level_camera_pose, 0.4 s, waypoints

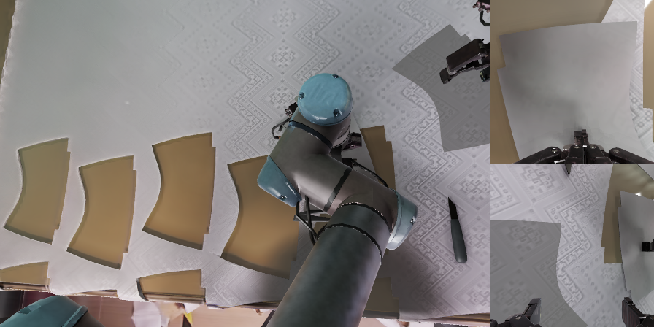R 271 679 291, -40 91 -5, -91 -41 -12, 87. L 31 789 192, 5 100 0, -100 5 4, 0. Camera 806, -20 96 20, 98 21 0
R568670323460591495409459488087 L508697298505600500400505504000

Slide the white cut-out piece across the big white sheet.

R568670323459591495409459488087 L506698297505600500400505503000
